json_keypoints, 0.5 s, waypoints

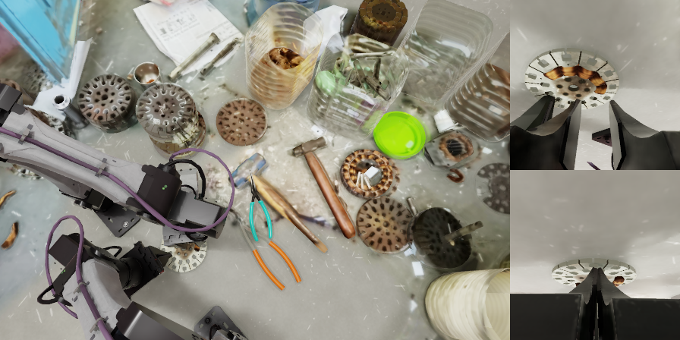R 16 19 16, 23 -2 -97, 14 99 1, 0. L 83 2 38, 2 -4 -100, 78 -63 4, 30. Camera 114 -167 799, 23 24 -94, 72 -70 0
{"right": {"points": [-11.2, 21.6, 133.1, 14.6, 9.0, 16.2, 17.4, 28.8, 16.4]}, "left": {"points": [81.2, 7.0, 157.6, 103.0, -13.9, 38.8, 64.0, 17.5, 36.7]}}

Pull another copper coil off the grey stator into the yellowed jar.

{"right": {"points": [-10.9, 20.4, 124.2, 13.6, 5.0, 7.3, 16.4, 24.8, 7.0]}, "left": {"points": [81.8, -2.6, 153.0, 103.9, -25.9, 34.7, 65.1, 5.4, 31.9]}}
